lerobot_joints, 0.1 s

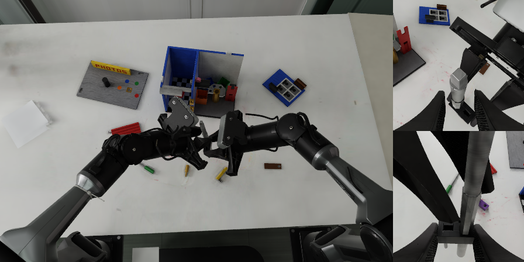R joints 27 87 -54 59 49 -87, 245 -12 192, 7 76 -65, 98 -17 -9, 34. L joints -38 77 -54 -46 33 43, 254 11 239, 32 -70 -64, -80 -56 20, 28. Camera 4 38 957, 35 -2 -94, -3 -100 1
{"right_j1.pos": 27.4, "right_j2.pos": 86.9, "right_j3.pos": -54.3, "right_j4.pos": 59.4, "right_j5.pos": 48.5, "right_j6.pos": -86.9, "right_grip.pos": 34, "left_j1.pos": -37.7, "left_j2.pos": 76.6, "left_j3.pos": -54.1, "left_j4.pos": -46.5, "left_j5.pos": 33.5, "left_j6.pos": 42.9, "left_grip.pos": 28}

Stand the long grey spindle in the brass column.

{"right_j1.pos": 27.4, "right_j2.pos": 86.9, "right_j3.pos": -54.3, "right_j4.pos": 59.4, "right_j5.pos": 48.5, "right_j6.pos": -86.9, "right_grip.pos": 0, "left_j1.pos": -38.0, "left_j2.pos": 77.2, "left_j3.pos": -53.9, "left_j4.pos": -47.1, "left_j5.pos": 31.8, "left_j6.pos": 43.5, "left_grip.pos": 28}
